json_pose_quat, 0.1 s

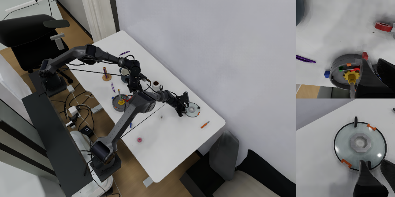R 569 -288 27, 52 -38 -76, -58 -81 1, 29. L 370 10 71, -17 -2 -99, 15 -99 0, 21. Camera -2 -611 1095, 34 43 -84, 78 -62 0
{"right": {"position": [0.569, -0.288, 0.027], "rotation": [0.110, 0.895, -0.284, 0.325], "gripper": 0.029}, "left": {"position": [0.370, 0.010, 0.071], "rotation": [0.005, 0.994, 0.074, -0.086], "gripper": 0.021}}

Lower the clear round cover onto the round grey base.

{"right": {"position": [0.574, -0.287, 0.020], "rotation": [0.100, 0.897, -0.283, 0.324]}, "left": {"gripper": 0.022}}
